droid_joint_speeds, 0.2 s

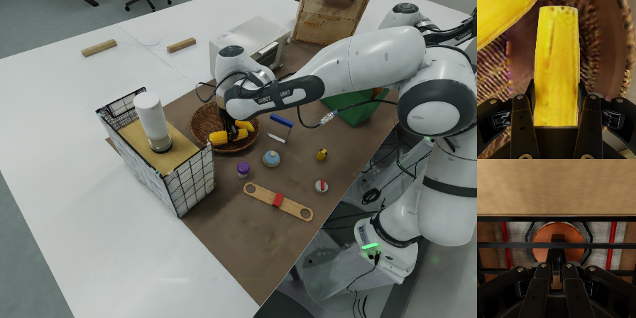R joints 1 3 40 -125 -4 127 148, 401 -16 93, 3 -2 -100, -97 24 -3, 9. L joints 10 25 0 -100 0 124 129, 638 528 40, 0 1 -100, -89 45 0, 45. Camera 241 956 716, 35 -45 -82, -73 -68 6

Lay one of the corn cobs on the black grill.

[-0.01, 0.01, 0.00, 0.02, 0.03, 0.00, -0.03, 0.66, 0.00, 0.00, 0.00, 0.00, 0.00, 0.00, 0.00, 0.94]
